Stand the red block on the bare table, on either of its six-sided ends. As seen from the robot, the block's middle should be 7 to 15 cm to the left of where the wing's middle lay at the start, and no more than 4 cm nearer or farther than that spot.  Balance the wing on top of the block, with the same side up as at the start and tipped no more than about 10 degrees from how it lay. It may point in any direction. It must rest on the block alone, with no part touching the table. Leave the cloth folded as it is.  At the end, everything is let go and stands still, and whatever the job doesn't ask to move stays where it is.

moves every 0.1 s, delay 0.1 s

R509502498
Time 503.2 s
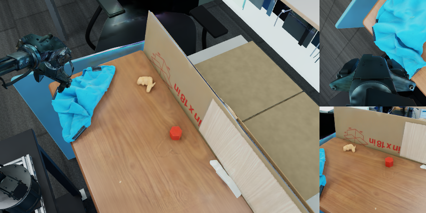C558 R427646358460591512413459527051

R518504493499501499500
R535507489499502497500
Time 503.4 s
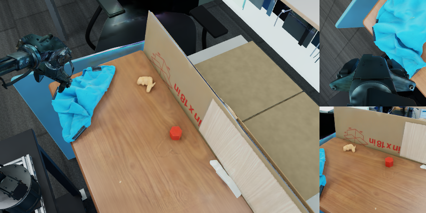C558 R428646358461591512412459526051

R550510486498504495500
R561512483498506493500
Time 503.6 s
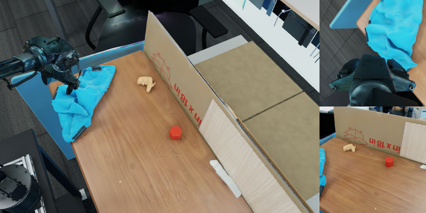C558 R435647357464593513411462525051

R566513482498507492500
R568513480498508491500
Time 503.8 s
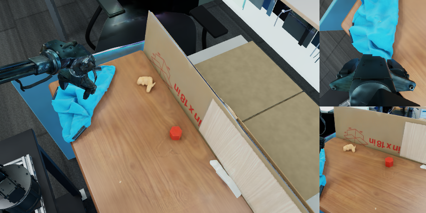C558 R447649354470595512409468527051

R569514480498509490500
R569514480498509489500
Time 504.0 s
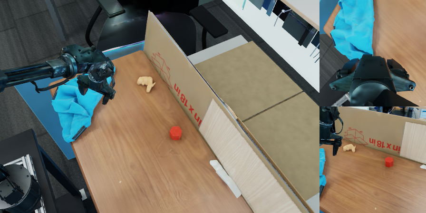C558 R457651352476596513409473530051

R568514480498508489500
R567515479498508490500
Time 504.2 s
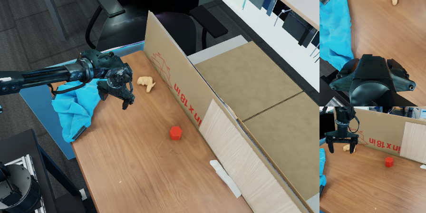C558 R474653348487598513408483535051

R567515478498508491500
R564518478498507492500
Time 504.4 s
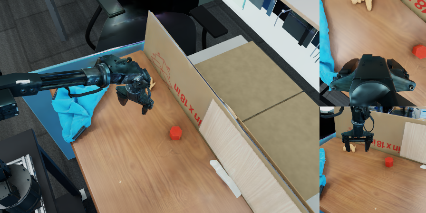C558 R487655346496599513408491539051

R561520478498506493500
R547523481498505496500
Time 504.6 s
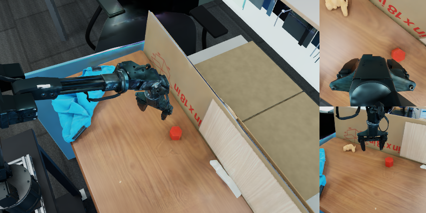C558 R499658343503599513409497542051

R535524483498504498500
R517525487498502500500
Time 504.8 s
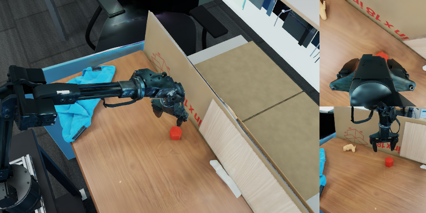C558 R507660341506599512410500544051

R506524491
R500516494
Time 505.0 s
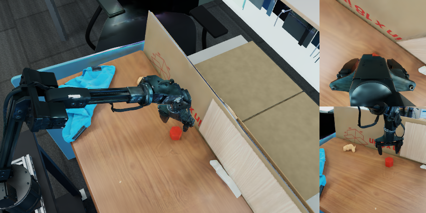C558 R512665339508599512411502545051

R498508495
R499504494
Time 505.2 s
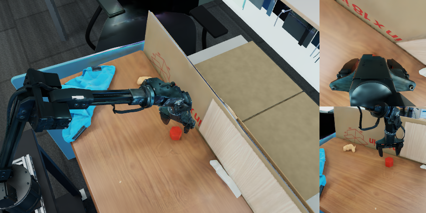C558 R512667339509599511411503545051

R499504495
R498504495
R499504494
R499504496
